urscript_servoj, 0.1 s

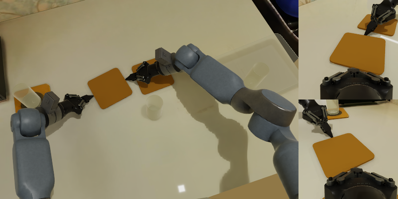R joints -6 78 -37 36 27 0 -49, 632 76 8, 17 78 -60, 98 -20 1, 0. L joints 42 -62 -26 -69 7 16 63, 581 231 8, 47 -61 -64, -80 -60 -1, 0. Camera 128 82 976, 38 -8 -92, -20 -98 0
servoj([-0.1041, 1.3687, -0.6418, 0.6212, 0.4751, -0.0032, -0.8587]) # right
rq_move(255) # right
servoj([0.7397, -1.0824, -0.4590, -1.2018, 0.1191, 0.2754, 1.0992]) # left
rq_move(255) # left

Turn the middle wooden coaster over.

servoj([-0.0869, 1.3766, -0.7013, 0.6360, 0.5195, -0.0117, -0.8529]) # right
servoj([0.7389, -1.0843, -0.4591, -1.2576, 0.1044, 0.3082, 1.1247]) # left
